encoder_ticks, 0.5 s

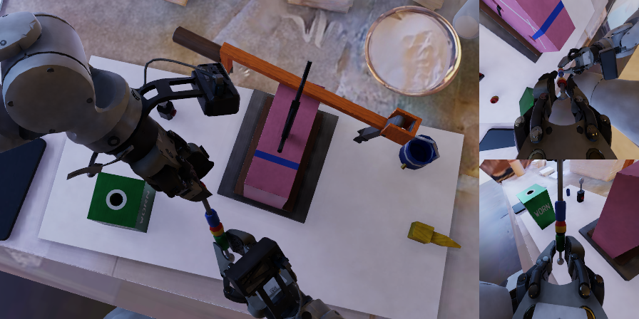R joints -19 -50 -38 -116 -20 25 -24, 249 61 72, 38 87 -31, 87 -45 -19, 17. L joints 42 -32 -41 -118 -9 5 -72, 299 110 181, -11 -60 -80, -61 -60 53, 17. Camera 222 25 864, 18 7 -98, 36 -93 0
1830,1474,1614,728,1820,2329,1774,17,2524,1685,1576,703,1949,2106,1225,17

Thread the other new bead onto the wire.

1830,1474,1614,728,1820,2329,1774,0,2512,1682,1606,706,1951,2101,1238,33
